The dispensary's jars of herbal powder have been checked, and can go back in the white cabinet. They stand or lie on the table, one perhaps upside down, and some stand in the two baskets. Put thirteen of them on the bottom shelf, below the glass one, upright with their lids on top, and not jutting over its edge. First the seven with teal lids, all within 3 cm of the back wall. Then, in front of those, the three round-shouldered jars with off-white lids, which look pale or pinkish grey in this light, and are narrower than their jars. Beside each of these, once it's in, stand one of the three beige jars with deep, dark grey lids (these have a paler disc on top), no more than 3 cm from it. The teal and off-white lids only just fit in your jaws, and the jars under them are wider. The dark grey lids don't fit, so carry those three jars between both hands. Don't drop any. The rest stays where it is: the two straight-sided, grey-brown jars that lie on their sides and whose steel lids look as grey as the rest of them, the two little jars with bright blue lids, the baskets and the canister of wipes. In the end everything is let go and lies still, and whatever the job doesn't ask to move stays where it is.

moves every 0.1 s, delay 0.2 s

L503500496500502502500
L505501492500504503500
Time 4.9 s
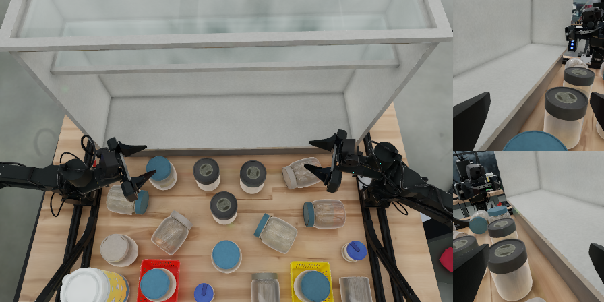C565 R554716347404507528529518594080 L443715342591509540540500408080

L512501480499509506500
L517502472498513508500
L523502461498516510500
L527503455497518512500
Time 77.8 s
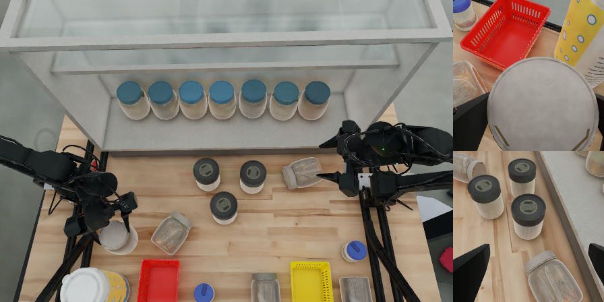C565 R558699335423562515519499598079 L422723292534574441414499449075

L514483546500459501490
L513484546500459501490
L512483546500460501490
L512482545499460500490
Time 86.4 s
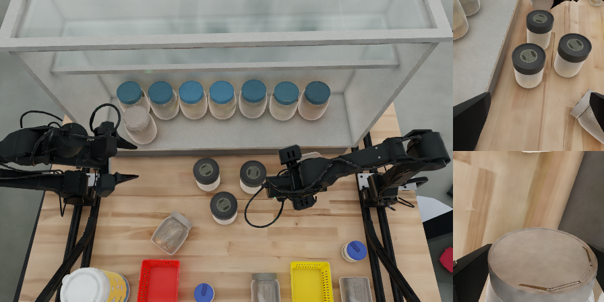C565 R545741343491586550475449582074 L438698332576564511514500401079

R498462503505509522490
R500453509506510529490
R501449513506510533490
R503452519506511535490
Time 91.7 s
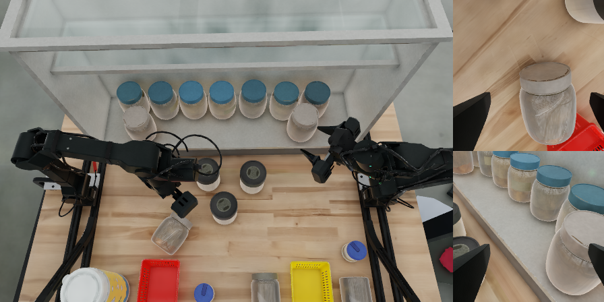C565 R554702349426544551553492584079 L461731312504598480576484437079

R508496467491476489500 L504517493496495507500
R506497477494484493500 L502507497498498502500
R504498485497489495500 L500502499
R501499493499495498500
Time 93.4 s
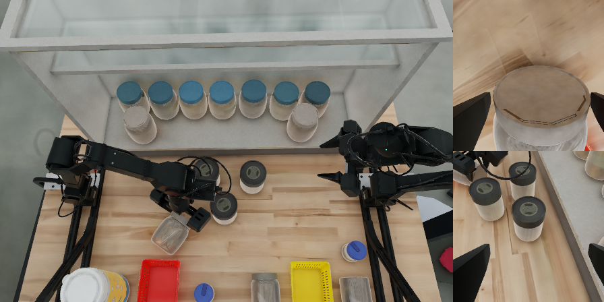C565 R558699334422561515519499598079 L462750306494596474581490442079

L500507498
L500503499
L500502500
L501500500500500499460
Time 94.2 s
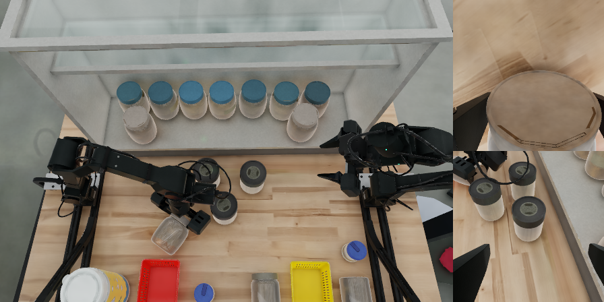C565 R558699334422561515519499598079 L462753305494596474581490442075

L499479501
L500476500
L500477500
L500486500
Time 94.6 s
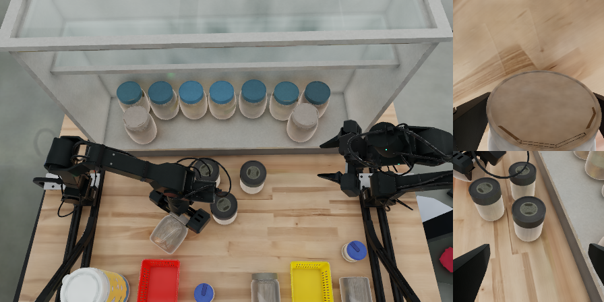C565 R558699334422561515519499598079 L462746305493596474581490442075

L500495500
hold
hold
L502496504503500499490
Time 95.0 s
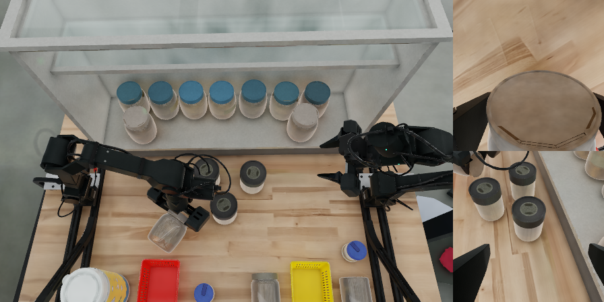C565 R558699334422561515519499598079 L462743305493596474581490442075

L505491509505499498490
L510479518510497493490
L514470527514496490490
L519460536518494485490
L523456541520493482490
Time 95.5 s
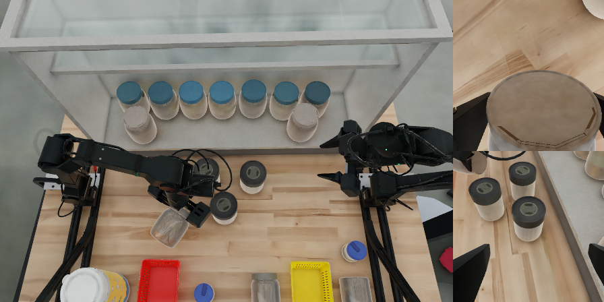C565 R558699334422561515519499598079 L466736312502599486582491443075

L525455543522492481490
L525456543522492480490
L525459544523494481490
L526461545525494481490
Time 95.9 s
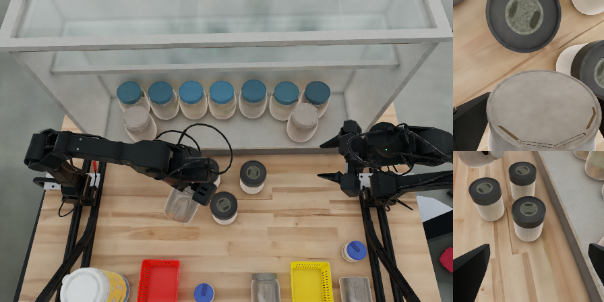C565 R558699334422561515519499598079 L475719328526595517584486447075

L528467546527494483490
L529472547529493485490
L528483548529491489490
L528490548529488491490
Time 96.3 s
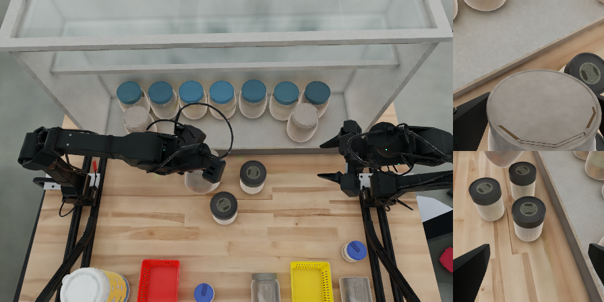C565 R558699334422561515519499598079 L487706347545574551584485448075

L527498548528485493490
L526503547527483495490
L522507541522485497490
L518507535518487499490
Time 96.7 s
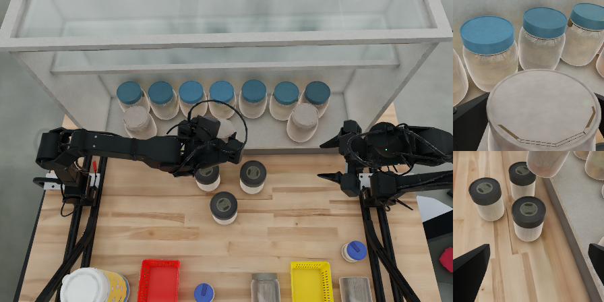C565 R558699334422561515519499598079 L499705366539543582591495459075

L512508523512491499490
L507509516507495500490
L503508507503498500490
L501506502
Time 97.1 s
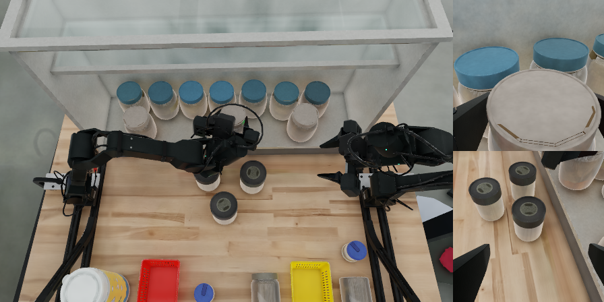C565 R558699334422561515519499598079 L504709377528526592595501470075

L500503500
hold
hold
hold
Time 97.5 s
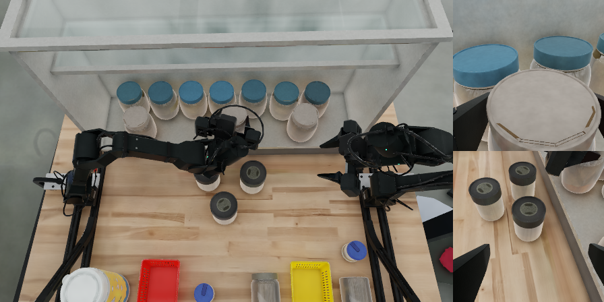C565 R558699334422561515519499598079 L504710377528525593596502471075

R495503499500500500484 L500500500500500500514
R490505498501499500484 L500500500500500500506
R477512492503497498490 L500498500500500500505
R467518488504495496500 L500496499
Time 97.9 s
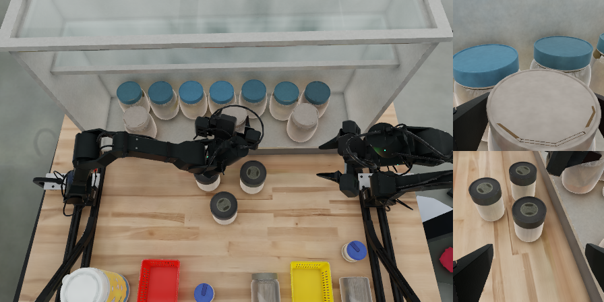C565 R556700334422561515518499598065 L504711377528525593596502471079

R457525481505492494500 L498495497
R452528478506491492500 L498495493
R450531474509491494500 L494493483499501502500
R450531476511494496500 L491491475499502503500
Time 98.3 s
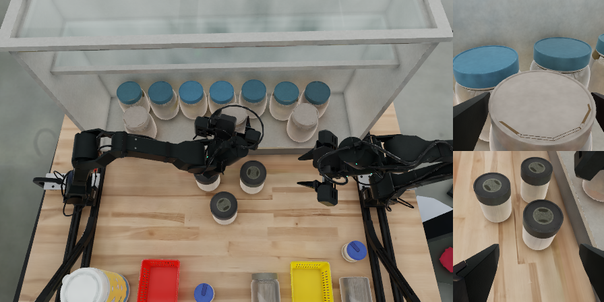C565 R540710327427567511508491599064 L504709376528525593596502471079

R450531478512495498500 L484494462495510509500
R451532480513496499500 L478499455492517515500
R456528484512497500500 L474505449491522519490
R461525487511497500500 L475507446492523520490
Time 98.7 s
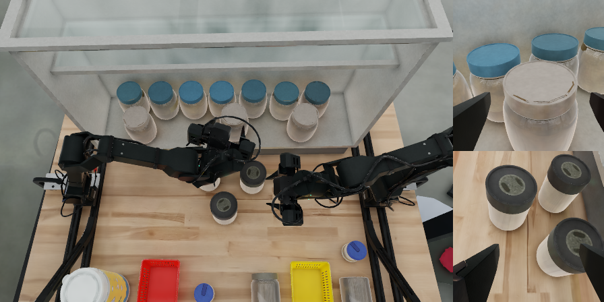C565 R520723319429568517499475597064 L498707362535535587591511459079

R473517494507498500500 L477510443495523521493
R484511496504499500500 L478513441497522521500
R493504499 L481517441498522521500
R497501499 L483520441499522521500
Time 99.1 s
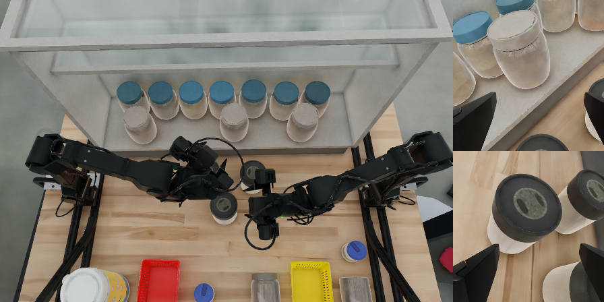C565 R508731316429567522495464593064 L488711339547553570568529432070

L487525445499523521500
L490529449498525522500
L496532464497524520500
L501532476495522516500
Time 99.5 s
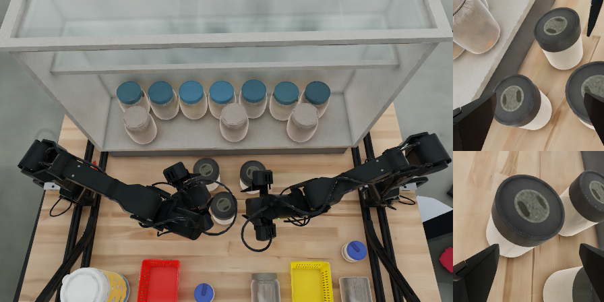C565 R508731316429566523496463593064 L482720317549570553533542415070

L504525491497514510500
L505517498498508505500
L503507502
L500503500
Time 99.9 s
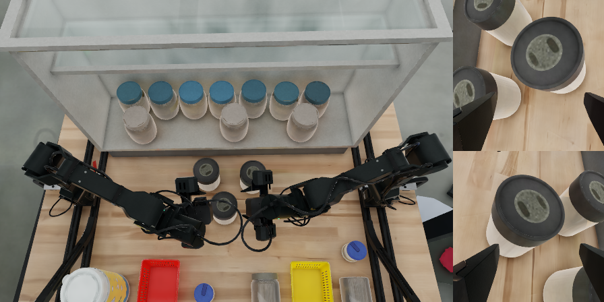C565 R508731316429566523496464593064 L482730311546580539508540409070

hold
hold
hold
hold
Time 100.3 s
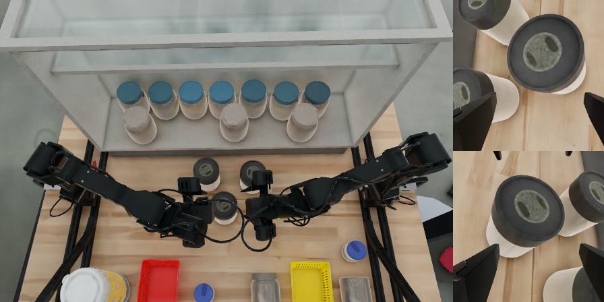C565 R508731316429566523496464593064 L482731312546580538506540409070

hold
R497508502 L502508501
R494517502 L504517503
R491523502 L507525505
R489524502 L509527505
R489518502 L509519504
R490510501 L508511503
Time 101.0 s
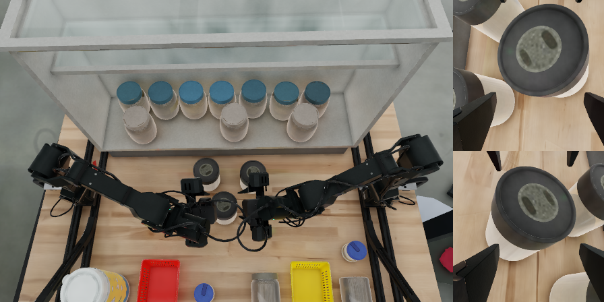C565 R504739316429566523496464593064 L485740313546580538506540408070

R492503500500500501500 L508502502499499500500
R494499499 L508499502
R495496499 L507496502500499498500
R495495499500499502500 L507496502
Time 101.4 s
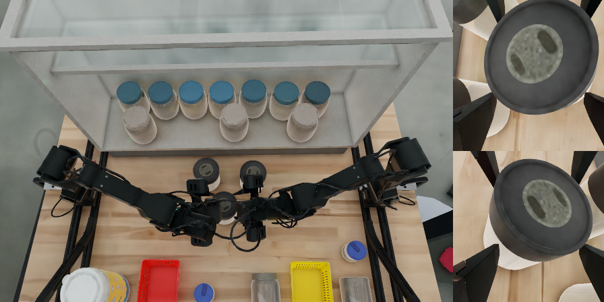C565 R502742317429566523497464593064 L487742314544581538506539408070

R495493499 L505495502
R496492499 L505491501
R497486499 L505486501
R497480498 L504481500
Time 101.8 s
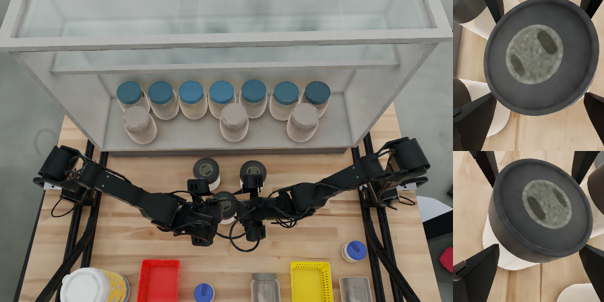C565 R502742317429567524496463593064 L487742314544581538506540408070

R497478499 L504479500
R496478499 L504479501
R497486499 L505486500
R496491499 L504492501
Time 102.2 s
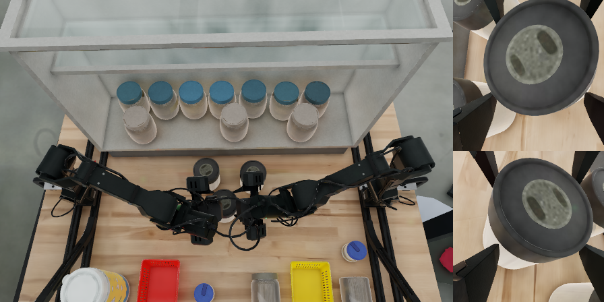C565 R502736317430567524496463593064 L487737314544581538506540409070

R496495499 L504495501
R496494499 L504496501
R496494498 L504495501
R497495498 L504495501
R496494498 L504496500
R496494499 L505496501
R496494498 L504495500
R495489499 L501490501
R494484500 L498485501
R488471502498501502500 L492474504498501498500
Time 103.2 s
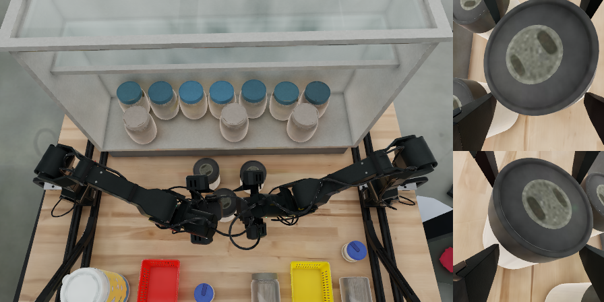C565 R502734317430567524496463593064 L487735314544581538506540409070

R483462505497501502500 L487464508498501498500
R476455511495503503500 L480457514496504500500
R473453514493505504500 L476455517494506500500
R470458523493508503500 L473460525494508500500
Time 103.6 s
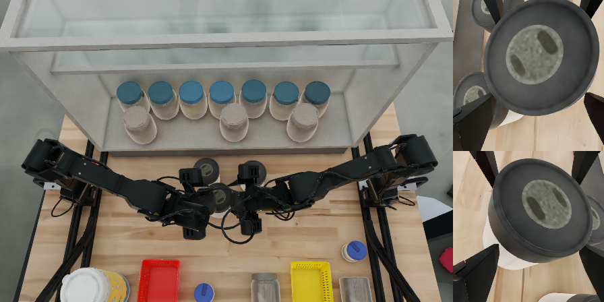C565 R496722320429567523498466594064 L481723317545582535504537407070

R470465528494509503500 L473466530495510500500
R471475537500508501500 L475476539501509498500
R472481542506506499500 L477482543507507496500
R473489545509502498500 L477492548510502495500
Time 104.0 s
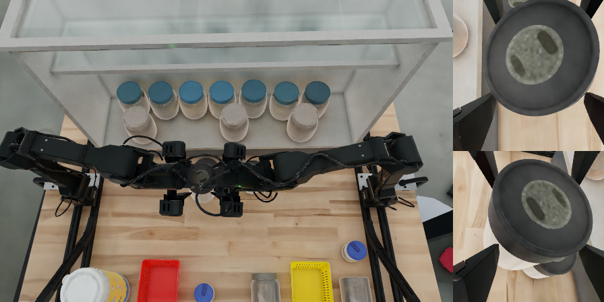C565 R484709330430567526510473596064 L469710329547585524493531405070

R473494547509499498500 L478496548510500495500
R472499547506496499500 L478501548507497496500
R471502546503495499500 L477504547504496498500
R470505543500493500500 L477505544500496498500
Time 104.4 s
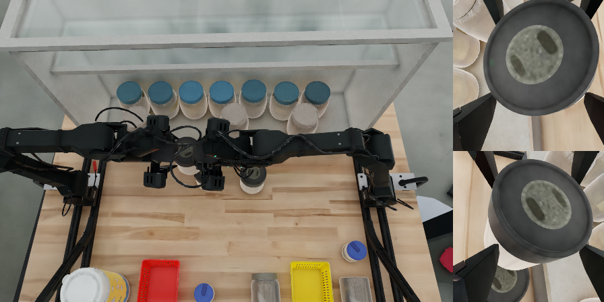C565 R474708350434567534508461592064 L460709349551579534494543410070

R470506541499493501500 L477506543499496499500
R475506534499493501500 L481506536499496499500
R480505527499494501500 L486505530499497499500
R486505517499496501500 L493504520
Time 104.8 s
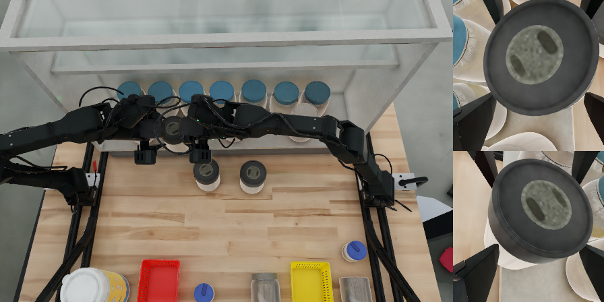C565 R464711368432568529502463593064 L449713366548580536501541409070

R490505510499497502500 L497504514499499499500
R495504503 L501504506
R497504498 L502503502
R498501496 L503500500
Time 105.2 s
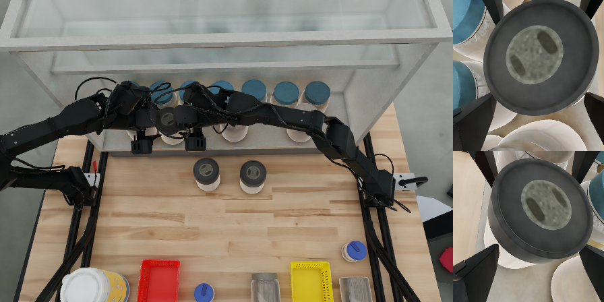C565 R461714374431568525499464593064 L446716372546581536503539408070

R497500496 L504497500
R497498496 L503496500
R498497496 L503497499
R497498496 L503497500
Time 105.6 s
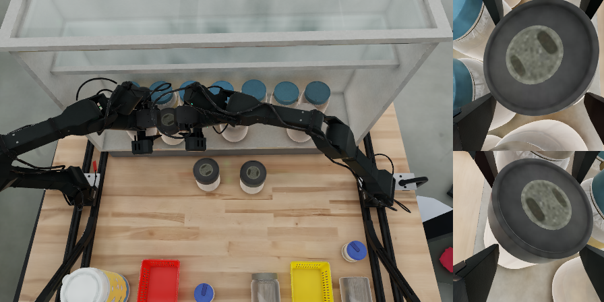C565 R461715374431568525499464593064 L446716372547581536503539408070

R497498496 L503497500
R498498496 L503497499
R497498495 L503497500
R498498496 L504496500
R497497496 L503497500
R501498500500499500504 L499498501500500499505
R504499505500500500500 L494499502500500501505
R506496502 L494495500
R508495500 L493493498
R515490494501501500500 L496487491501500499500
R521487489502502499500 L497483486503500499500
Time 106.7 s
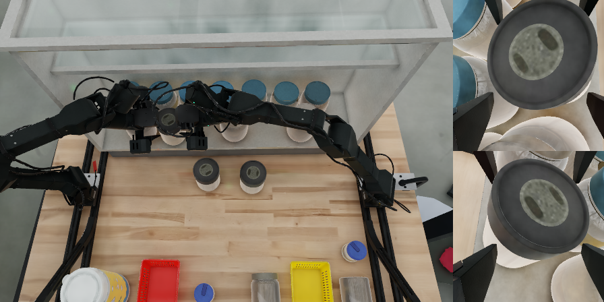C565 R463714374430567525499464593067 L445715372547581535503539408074

R532496479506506496500 L514485479508501499500
R539504470510510494500 L529490475512501498500
R547511463512511491500 L542495469514501497489
R552512462511511491500 L546498467513502498489
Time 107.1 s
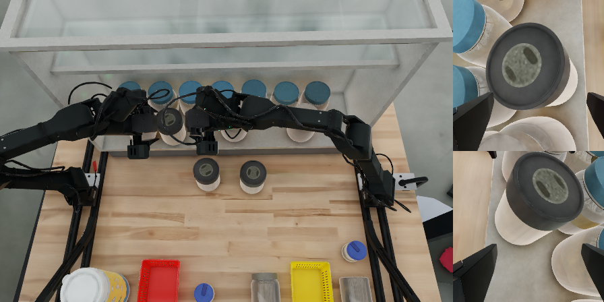C565 R476712364437568537504455589067 L452709362550575544501550414073

R557512463507509490500 L551501466511503498492
R560512464504507489500 L555503466509503498500
R564511469498502488500 L557511466501505498500
R566511472494499489500 L557517467493506498500
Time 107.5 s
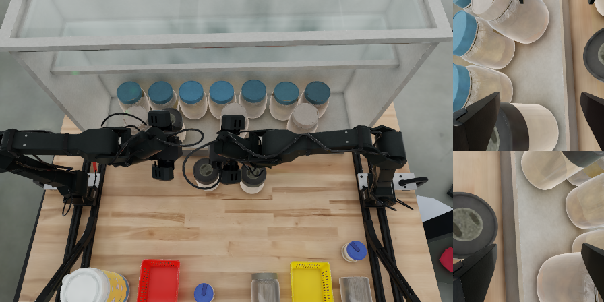C565 R496715350450571549506446584067 L470710350553567552499562422064

R564515478490496492500 L555527474483505499500
R561519481488495495500 L552533478477504499500
R544525489492497502500 L546534488480499499500
R528529493496499507500 L541531492486495498500
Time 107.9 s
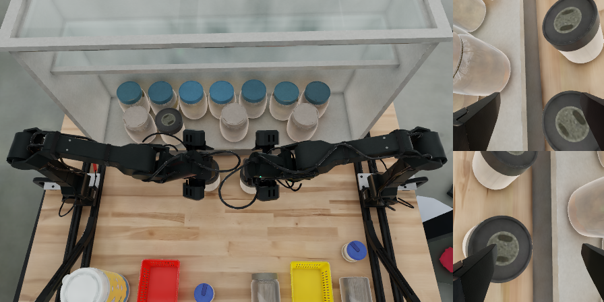C565 R522720341457581539497456590067 L491720340557574536495546411063

R511523499499501507500 L528523499494495498500
R502516501499501505500 L517515501498497499500
R500507501 L507507502
R500502501 L502502501
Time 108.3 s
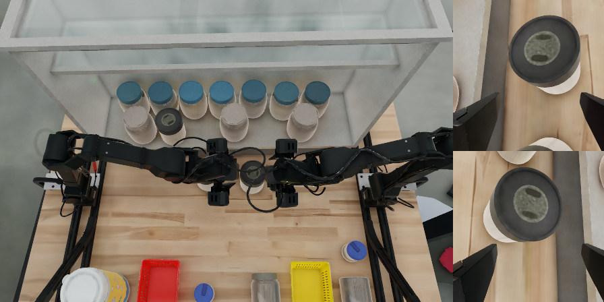C565 R529729339451579536501459591067 L503731338556577529501535406063

hold
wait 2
R498509502 L503508502
R495518503 L506516503
R493526504 L508522503
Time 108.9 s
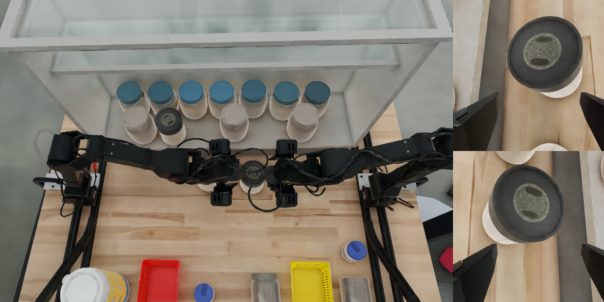C565 R529731340450579536501459591067 L504732338556577530501535406063

R491527505 L511523504
R491520503 L510517503
R492512502 L509510501
R493504500 L508501499
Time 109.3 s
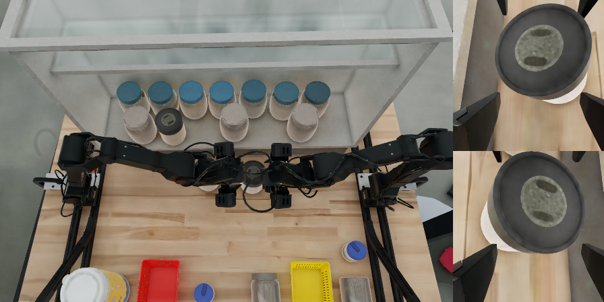C565 R525740341450579536502459591067 L508741340556577530502535406063

R493499499500499501500 L507498498500501498500
R494496498 L507496497
R494496498 L507496498
R494495498 L506493499
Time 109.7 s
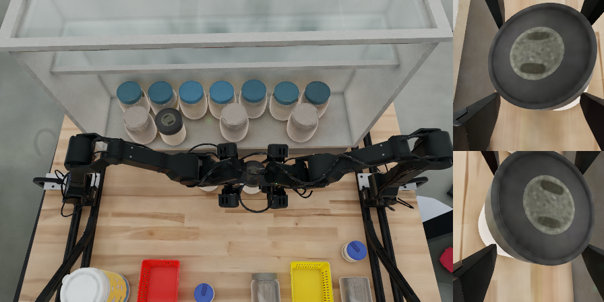C565 R524742342451579537501459591068 L509741340556577530502535406063

R495493498 L505491499500501497500
R495486498 L505485499500501497500
R496480498 L503481498
R496478498500499503500 L504477499
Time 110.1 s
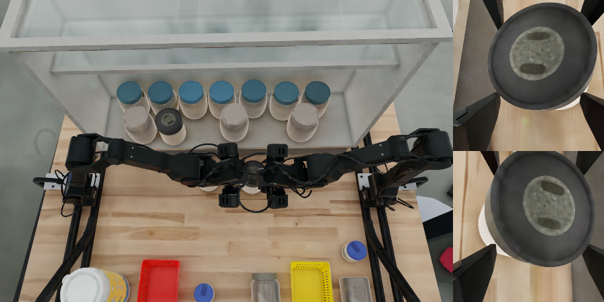C565 R524741342453580537501459591069 L509741340555578530501536407064

R496480498 L504478499
R495486499 L504486499
R496493499 L504491498
R496495499 L504494498
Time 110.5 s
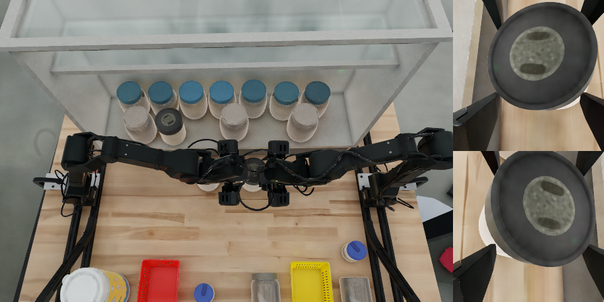C565 R524735342452580537501458591069 L509735340555578530501536407064

R496496499 L504494499
R496496499 L504494499
R496496499 L505494498
R496496499 L504494499
R495495499 L504494499
R496496499 L504494499
R498491499 L505489500
R500486501 L505484500
R503472505499499502500 L508471505499499497500
R505463508498498501500 L510463508498498497500
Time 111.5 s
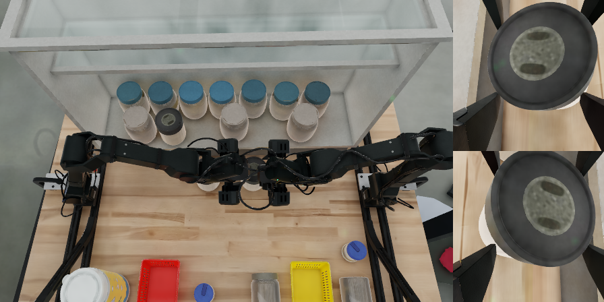C565 R525733342451579537501458591069 L510733340555578530501536407064

R509456514498496500500 L514454512497497496500
R512454519497494499500 L516451516497496495500
R513459528503496501500 L517458526502497497500
R513468535509499503500 L518466533508500500500
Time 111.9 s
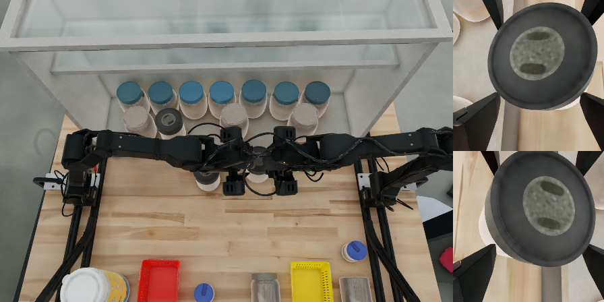C565 R529718348452582532496462592069 L514718345556577530506533406064

R512484542507501504500 L518481542507503501500
R511494547503502503500 L517491547504504501500
R508503541499502502500 L514500541500504500500
R504504534497501502500 L512503533497504499500
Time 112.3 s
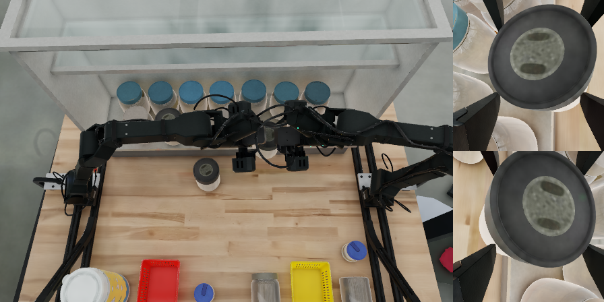C565 R535711364450578539498455589069 L520710362555576535504539408064

R501506522497500502500 L509505521497503499500
R499506514 L507504512
R498505505 L505503503
R497504501 L504503500
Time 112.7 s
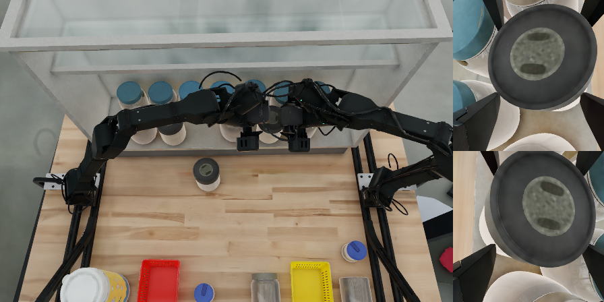C565 R538714374450578537501458591069 L522713372555578531501536407064

R496501498 L503500497
R497499499 L503498497
R497497499 L503497497
R497498499 L503496497
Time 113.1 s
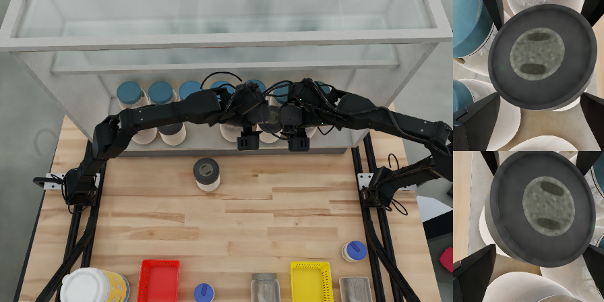C565 R538715375450579537501458591069 L523715373555578531501536407064

R496498498 L504497497
R497497498 L503496497
R497497498 L503497497
R497498499 L503497497
R501498500500500500506 L499498500500501500505
R505500502500500500506 L495499504500500500505
R505495499 L494495502
R507494497 L493494499
R505486491502500500500 L488484492503500501500
